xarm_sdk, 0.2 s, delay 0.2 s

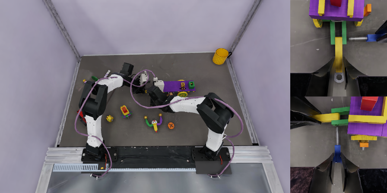R 324 1 45, 70 23 -68, 13 -97 -20, 11. L 397 56 39, 7 -77 -63, -100 -10 0, 14. Camera -162 12 954, 49 4 -87, 0 -100 -4
right.set_servo_cartesian([324.2, 0.5, 45.2, -163.8, -45.3, -4.2])
right.set_gripper_position(107)
left.set_servo_cartesian([397.2, 56.4, 39.0, 179.7, -50.8, -84.2])
left.set_gripper_position(131)

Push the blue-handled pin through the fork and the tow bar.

right.set_servo_cartesian([328.1, 2.5, 44.6, -164.1, -45.2, -4.0])
right.set_gripper_position(0)
left.set_gripper_position(0)
